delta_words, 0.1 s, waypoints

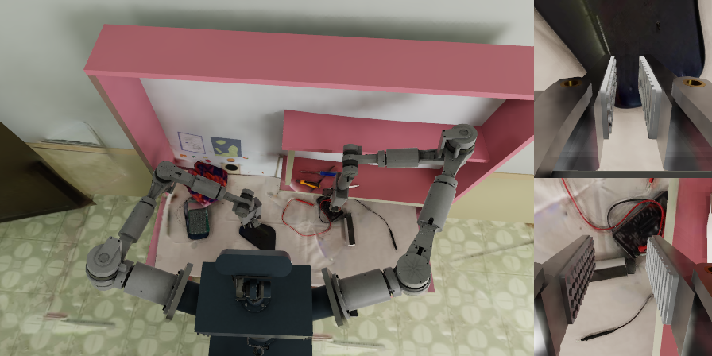R 265 1198 523, 3 99 12, 13 -12 98, 34. L -64 1391 500, 0 100 1, -82 1 -58, 15. Camera 1438, 0 89 47, 100 0 0

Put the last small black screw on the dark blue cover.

R left 1 up 1 tipaway 0 open 2 L left 90 away 70 ccw 6 open 1
